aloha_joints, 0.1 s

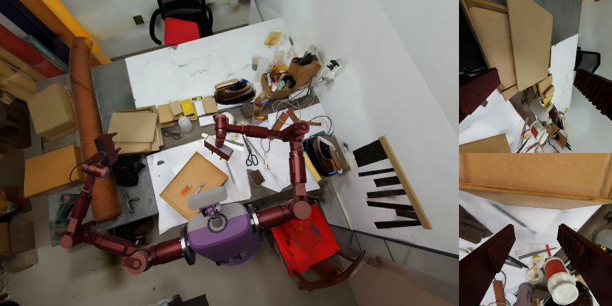R joints 34 73 18 -89 97 101 -56, 410 -85 237, -8 15 -98, 77 64 3, 52. L joints -34 31 -14 -96 -75 66 -112, 662 466 267, 62 -17 -76, 73 -23 65, 92. Camera 139 -80 1417, 22 -7 -97, -29 -96 0
[-0.586, 0.549, -0.245, -1.679, -1.311, 1.157, -1.958, 1.00, 0.596, 1.278, 0.314, -1.554, 1.691, 1.761, -0.978, 0.57]

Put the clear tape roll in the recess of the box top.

[-0.586, 0.549, -0.245, -1.679, -1.311, 1.157, -1.958, 1.00, 0.605, 1.253, 0.312, -1.550, 1.689, 1.775, -1.002, 0.57]
